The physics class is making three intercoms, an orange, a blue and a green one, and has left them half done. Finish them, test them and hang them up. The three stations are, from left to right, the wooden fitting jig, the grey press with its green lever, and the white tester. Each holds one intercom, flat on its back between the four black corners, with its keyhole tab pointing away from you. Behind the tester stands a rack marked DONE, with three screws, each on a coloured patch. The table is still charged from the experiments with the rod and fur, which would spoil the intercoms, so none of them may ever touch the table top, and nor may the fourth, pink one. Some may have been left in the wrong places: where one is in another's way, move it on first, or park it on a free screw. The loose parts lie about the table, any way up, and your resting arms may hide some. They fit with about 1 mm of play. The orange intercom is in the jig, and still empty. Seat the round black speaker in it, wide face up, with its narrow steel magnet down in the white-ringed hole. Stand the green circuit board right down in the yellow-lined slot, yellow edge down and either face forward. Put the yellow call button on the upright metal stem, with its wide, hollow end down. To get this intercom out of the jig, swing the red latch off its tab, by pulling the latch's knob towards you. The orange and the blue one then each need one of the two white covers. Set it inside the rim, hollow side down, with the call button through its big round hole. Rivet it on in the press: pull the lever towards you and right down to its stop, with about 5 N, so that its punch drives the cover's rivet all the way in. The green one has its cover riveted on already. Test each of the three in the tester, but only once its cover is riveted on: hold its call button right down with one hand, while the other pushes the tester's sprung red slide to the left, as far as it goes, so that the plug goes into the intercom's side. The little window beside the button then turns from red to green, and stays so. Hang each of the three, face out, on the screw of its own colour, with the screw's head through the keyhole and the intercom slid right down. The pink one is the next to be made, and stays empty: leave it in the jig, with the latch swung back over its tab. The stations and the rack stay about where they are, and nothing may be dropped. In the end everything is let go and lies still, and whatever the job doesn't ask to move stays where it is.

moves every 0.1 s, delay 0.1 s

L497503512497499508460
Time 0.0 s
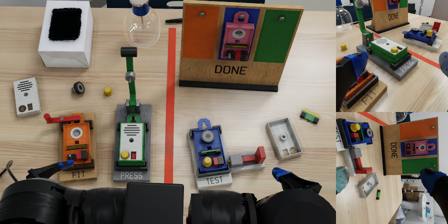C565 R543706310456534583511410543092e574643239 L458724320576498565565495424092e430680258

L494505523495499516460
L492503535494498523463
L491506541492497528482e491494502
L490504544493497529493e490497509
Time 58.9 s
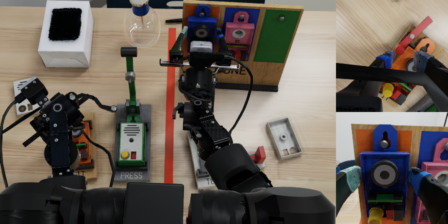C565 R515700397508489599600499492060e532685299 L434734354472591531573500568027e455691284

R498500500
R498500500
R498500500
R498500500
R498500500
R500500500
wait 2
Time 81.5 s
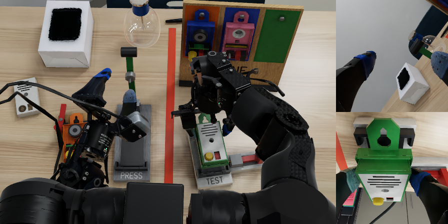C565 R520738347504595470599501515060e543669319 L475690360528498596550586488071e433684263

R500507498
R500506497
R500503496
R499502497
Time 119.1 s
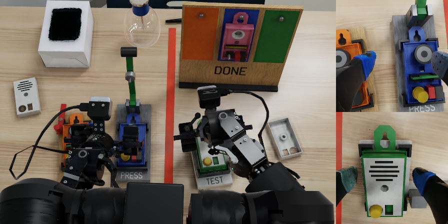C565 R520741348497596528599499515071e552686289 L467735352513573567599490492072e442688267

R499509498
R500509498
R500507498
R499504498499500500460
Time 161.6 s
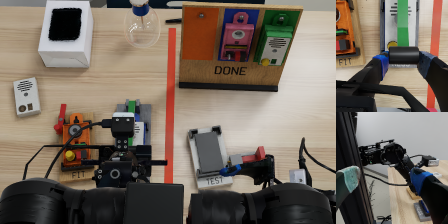C565 R518679300403477511508512599065e588645274 L477727335501585553600499500034e450688261

L499460534511500500490
L498461539514499500490
L498468541513499500490
L499477539509499500490
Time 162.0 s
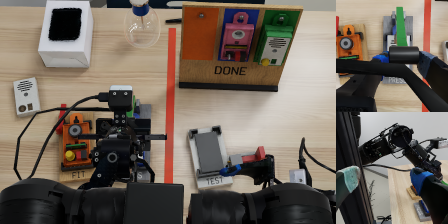C565 R518679300403477511508512599065e588645274 L477714345501578562600499500034e451690268

L499485529505499500490
L499489528504500500490
L499490533504500500490
L499492530503499500490
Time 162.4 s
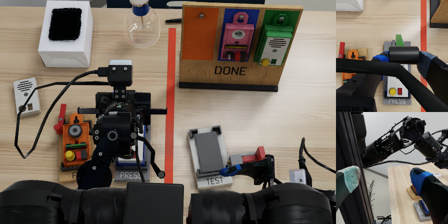C565 R518679300403477511508512599065e588645274 L477707360501571570600499500034e453691279

L499495531503499500490e496496527
L499498532504500500490e494495526
L498499529503500500490
L499500516
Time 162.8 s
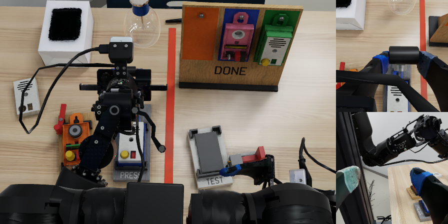C565 R518679300403477511508512599065e588645274 L477705372501567574600499500034e453690288

L499501513501499500490
L500502515
L499503514501500500490e496496511
L499503512e494496510
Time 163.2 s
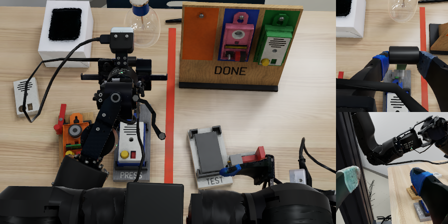C565 R518679300403477511508512599065e588645274 L477706378501566575600499500034e454689293

L498502510501500500490
L499502508
L499502507501500500490
L499502508
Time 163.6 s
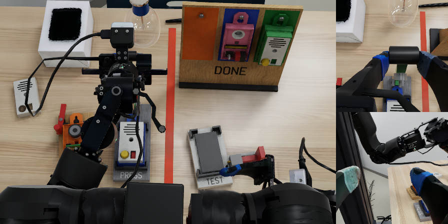C565 R518679300403477511508512599065e588645274 L477706381501565576600499500034e453688295

L500502508
L499501505
L499500502
Le495499502
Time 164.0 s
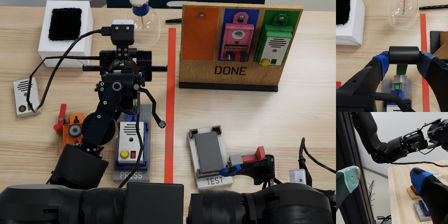C565 R518679300403477511508512599065e588645274 L477707384501564577600499500034e453688297

Le495499502
hold
hold
hold
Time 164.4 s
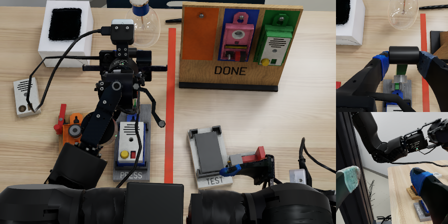C565 R518679300403477511508512599065e588645274 L477707384501565576600499500034e452688297

L500499500501500501517
L501499500501500501517
L500501500500500500512
L502501499
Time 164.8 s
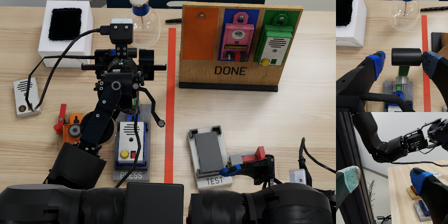C565 R518679300403477511508512599065e588645274 L476707384500564577600500500048e452688297

L501493487
L500485476
L500501464499500500523
L500523457497500500523
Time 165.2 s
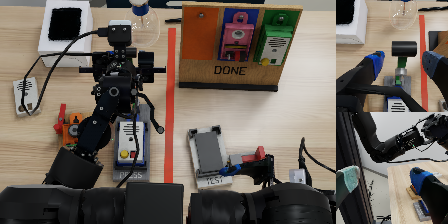C565 R518679300403477511508512599065e588645274 L476702379500563578600499500054e450688294

L501542451494500500513
L500547450494500501500
L501548449494501501500e504501446
L501548449494501500500e507497446
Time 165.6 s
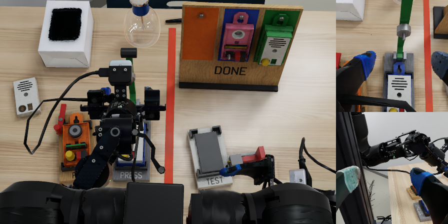C565 R518679300403477511508512599065e588645274 L476715363500565576600500500072e448690278

L502548449493499499500
L503547451493499499500
L503538461494500499500
L503528470495500499500
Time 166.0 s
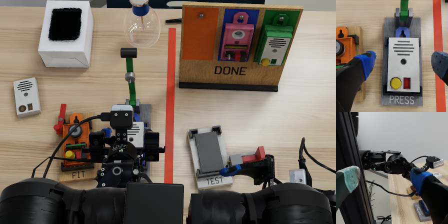C565 R518679300403477511508512599065e588645274 L475729348499568574600500501072e449689262

L502515486
L502509496
L502504500e507501499
L503502500e507500498
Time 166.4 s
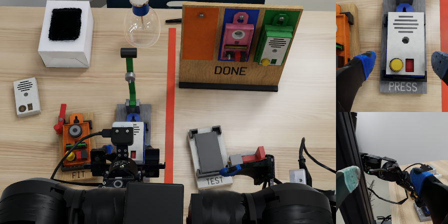C565 R518679300403477511508512599065e588645274 L476737341499571570600500501072e449687258

L502500500
L502501498
L502501498
L502501498
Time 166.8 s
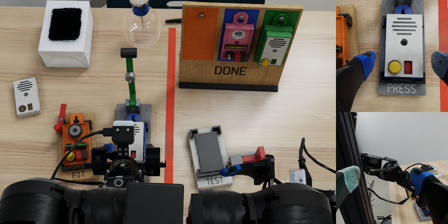C565 R518679300403477511508512599065e588645274 L476737342500571571600500501072e450688258

L501501499
hold
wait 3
L500507502
L500513504
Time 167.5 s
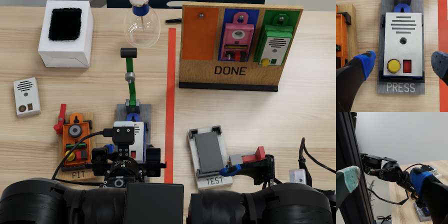C565 R518679300403477511508512599065e588645274 L476738341500571570600499501072e451688258

L500514505
L500507506501501500500
L500505505
L499505505
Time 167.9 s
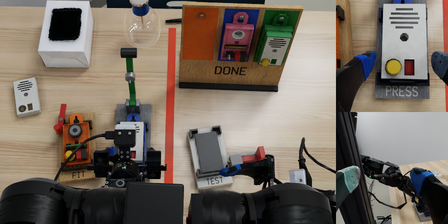C565 R518679300403477511508512599065e588645274 L476742342501571570600500500072e452688260

L499506505
L500505506
L500505506
L500504505
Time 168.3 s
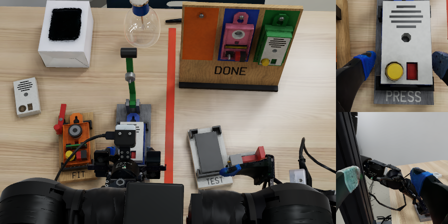C565 R518679300403477511508512599065e588645274 L476745343500571570600500499072e452689261

L500501504500499500460e496501506
L500499503501500500460e495501505
L499498503501500501460
L498498503501500501460
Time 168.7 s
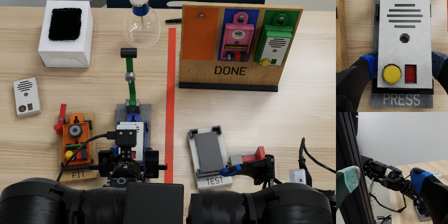C565 R518679300403477511508512599065e588645274 L477746343501572570600499500060e452689262

L498498503501500500460
L498498503
L498498503
L499499502
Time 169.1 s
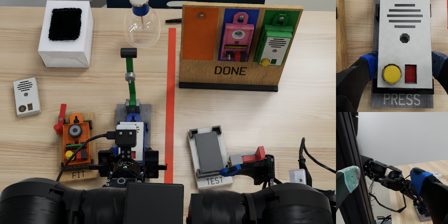C565 R518679300403477511508512599065e588645274 L477746343501572570600499500060e452689262

L499499502
L499498502
L499499502
L499499502
L499498502
R500489510504507497515 L499489501
R499478520507514494515 L499479499
R499465528510520491508 L493464498501499503490
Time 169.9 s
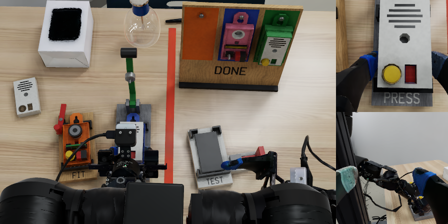C565 R518677303404480518516508598075e588640275 L476744343501572569600499500060e451689262

R498458533512524490500 L491455497501499506490
R497463542501523493500 L481448509502497511490
R496470550491522499500 L473446519501495515490e503505514
R496482549484516505500 L470441529504495518490e509507523
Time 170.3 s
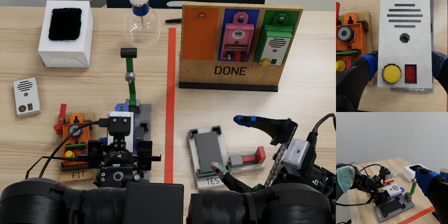C565 R518663320414490550550501586079e588625277 L470729344489573567599512503060e447688262

R495492545478510510500 L472439530506494517490
R496498544476508513500 L483439531510500520490
R497499543476507514500 L490438533514505523490
R496499543476507514500 L505448529517511523490
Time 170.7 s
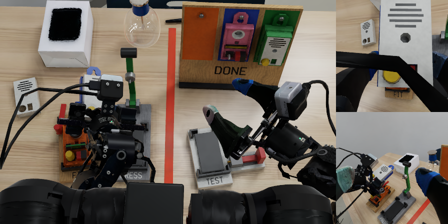C565 R517663339426501567562537569079e588631275 L459707355467561572591540507060e449691272

R499496527488504509500 L506470517512508513490e501500507
R510499537481511511500e438640467 L510478514511510514490e498500503
R520503553471518514500e419635493 L515475516515513518490
R520503560464519519500 L523472519518518521490
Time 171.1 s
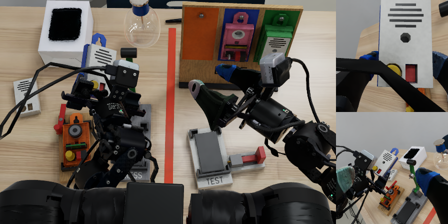C565 R511663346424506565558550564079e585655271 L461695362465542584582557506060e448691277

R511502558463516523500 L522472518519518522490
R498497549469511523500 L521472518519518522490
R489497535484505513500e467513543 L523471518518517523490
R486502525493501505500e473508528 L524469517518515524490
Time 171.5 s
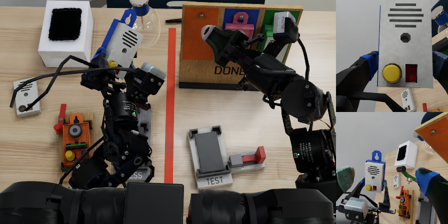C565 R517666368438524575553583518079e562682285 L472682370485506599560580504060e442689282

R488503515497500503500 L531478507508504515490
R493501509 L535488498499494507490
R497500504 L549490503505507497490
R498499502e483506503 L556489513515522494490
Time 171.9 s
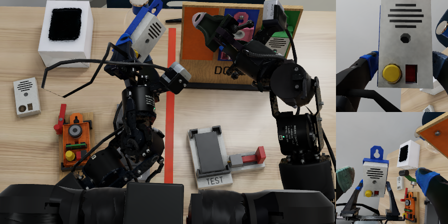C565 R513667374437525573550586513079e556684291 L484676373492495600544590508060e445689288

R499498501e479507503 L542494516516521497490
R499496501 L532497514513517499490
R500498501 L518495508508510499490
L506495503503503500490
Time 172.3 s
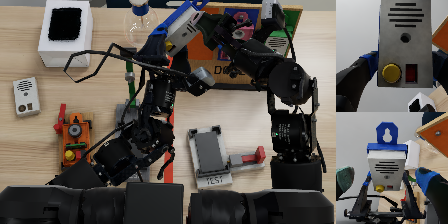C565 R513667374437525574550586513079e551685292 L500675378518477596550586511060e448688294

L501495500
L502495499
L502496499
L501496499
L501496499
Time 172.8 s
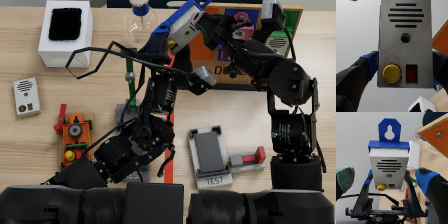C565 R513667374437525574550586514079e551685292 L501675379519477595550586511060e448688295

L501497499
L501498499
hold
hold
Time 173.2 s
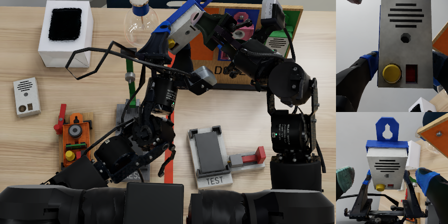C565 R513667374437525574550586514079e551685292 L501674379519476595550586512060e448688295

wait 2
R495502505
R491503508500501501500
R489503509
R491502506e483503505
R494501506e483502505
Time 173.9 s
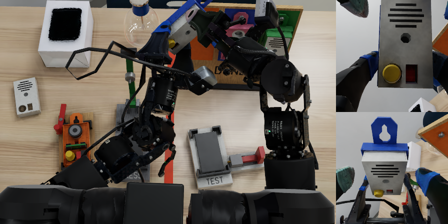C565 R510669377438525574550586513079e548686293 L501674379519475595550586512060e448688295

R494498506
R496499506
R495500506
R494501506
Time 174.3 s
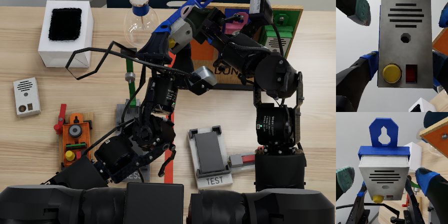C565 R508669379438525574549586513079e544686295 L501674379519475595550586512060e448688295

R495500504
R498499502500500501460
R499499501500500501460
R499498501500500500460
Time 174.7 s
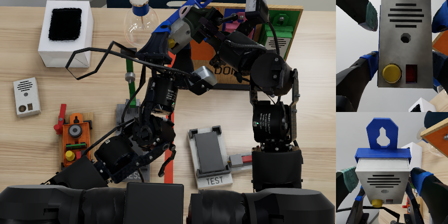C565 R507670380437525574549586513063e543686296 L501674379519476595550586512060e448688295

R500499501500500500460
R500498501501501500460
R500499501501501500460
hold
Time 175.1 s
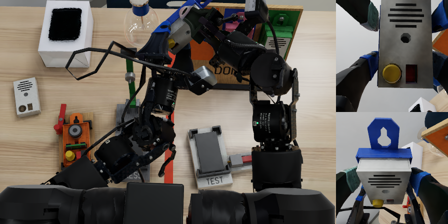C565 R507670380437525574549586513060e543686296 L501674379519476595550586512060e448688295

hold
hold
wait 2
L501500500500500500514
L501500500500500500512
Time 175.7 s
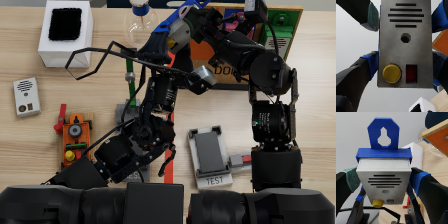C565 R506670380437524574549586513060e543686296 L501674379518475595550586512060e448688295

L501500500500500500510
R498500497 L498503501
R498499498 L498503501
L498502501
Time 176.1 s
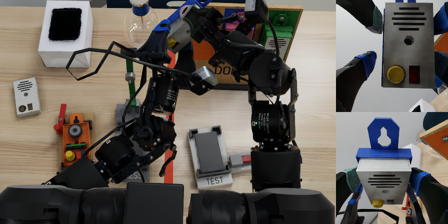C565 R507670381439525575550586512060e543686296 L502673378519474595551585513070e448688295

L499502501
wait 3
L497504486
L494508472
L486511462499501499500
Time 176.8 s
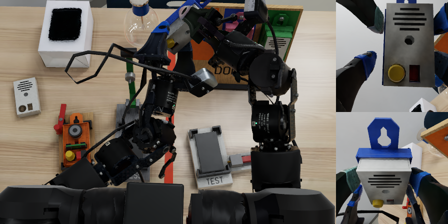C565 R506670380438525574549586513060e543686296 L501673375519474595551585514070e447688293

L477511459497501498500
L461508464495500498500e466494456
L450506469494501497500e459485455
R503512494495497494490 L451505488494500497500
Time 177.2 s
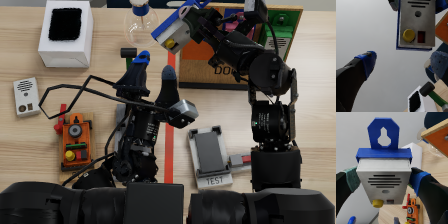C565 R506670380438525574549586513060e543686296 L493674363519475595554583511070e438688282

R505523488490494489490 L459505502495501499500
R508534483485491483490 L477500505
R507539480483488480490 L491499502e499499491
R509543478482488478490 Le508504489
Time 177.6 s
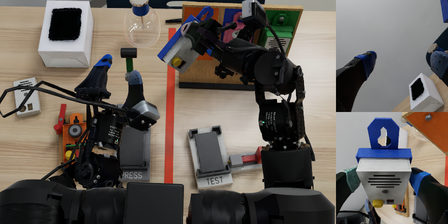C565 R509680375437546562562578505060e549684297 L477676361519480596557582506070e426682275

R510544478481489478490
R510544478481488478490
R511544478481488478490
R511544478480488478490
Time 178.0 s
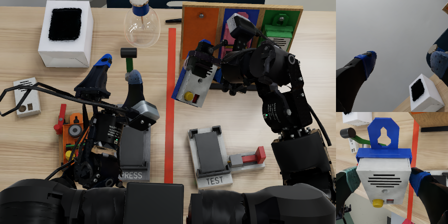C565 R512697366448577536583556499060e556679301 L477676361519480596557582506070e428683273

R511544477480488478490e508483519 Le508504491
R509544477481488478490e503483520 Le509504490
R511545476480489476490
R511545476480489477490
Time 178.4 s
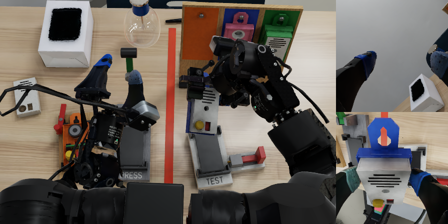C565 R516715357471596506596529502060e558673308 L477676361519480596557582506070e429684271

R508543476480488479490
R509539479483490482490
R510535483487492484490
R506526490492496491490 Le507503493
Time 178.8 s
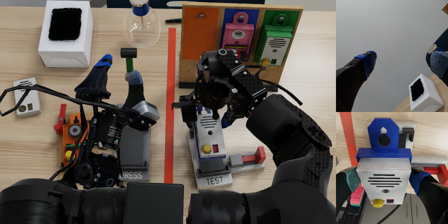C565 R519731348498598480599504513060e551671315 L477676361519480596557582506070e430684271

R502519496497499496490e489497506 Le508503492
R502512499e496496505
R504508499
R502503500
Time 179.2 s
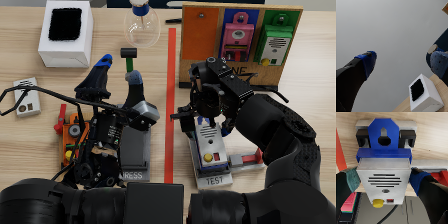C565 R520739347504597476599499515060e546671316 L477676361519480596557582506070e431684269

hold
hold
hold
hold
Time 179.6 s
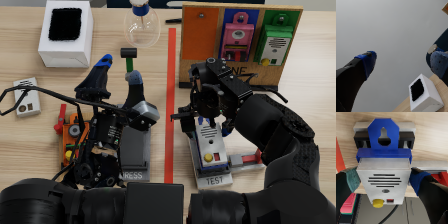C565 R520739347505597476599499515060e546671317 L477676361519480596557582506070e432684269

hold
hold
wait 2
R501501500500500501490
R501502500500500502490
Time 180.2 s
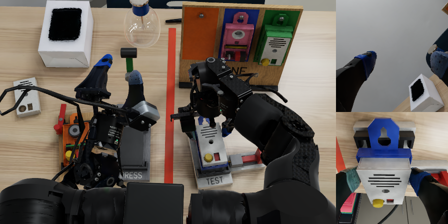C565 R520739347505597476599499515060e545670317 L477676361519480596557582506070e432685269

R501503500
R501505498500501501490
R500506498
R499507497
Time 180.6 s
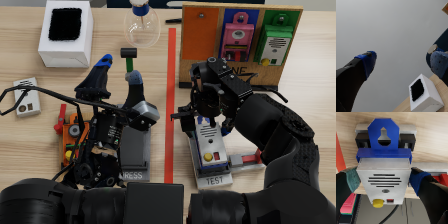C565 R520739348504597477599500515060e545671317 L477676361519480596557582506070e432685269

R500505498
R498503498
R499502498
R500502498
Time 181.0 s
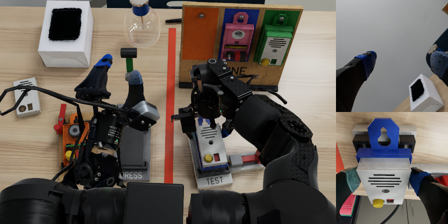C565 R520741347503597476599500515060e545671317 L477676361519480596557582506070e432685269

R500502498
R500502498
hold
hold
hold
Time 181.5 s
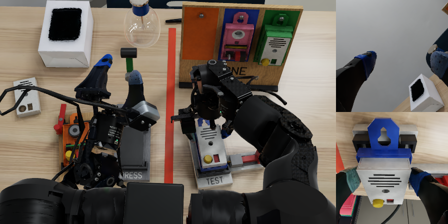C565 R520741347503597476599500515060e545671316 L477676361519480596557582506070e432685269

hold
R500501500
R501503499500501501490
R501505499
R500506499
R500507500
R499507500
